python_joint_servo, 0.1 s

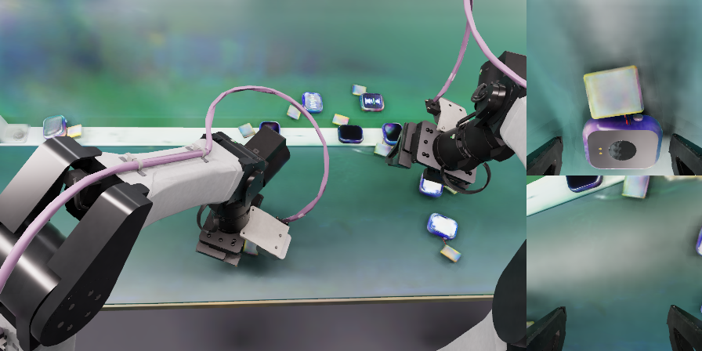R joints -18 98 72 -53 -19 -2, 348 -287 126, 29 25 -92, -20 -93 -32, 67. L joints -40 115 72 -46 -1 71, 274 3 18, 3 0 -100, -93 37 -3, 72. Camera -7 2 715, 50 -7 -86, -4 -100 6
right.servo_j([-0.320, 1.705, 1.256, -0.919, -0.340, -0.032])
right.gripper.move(0.067)
left.servo_j([-0.706, 2.007, 1.257, -0.802, -0.023, 1.242])
left.gripper.move(0.072)

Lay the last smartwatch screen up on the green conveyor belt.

right.servo_j([-0.233, 1.791, 1.304, -0.881, -0.605, -0.058])
right.gripper.move(0.068)
left.servo_j([-0.706, 2.009, 1.235, -0.783, -0.027, 1.242])
left.gripper.move(0.073)
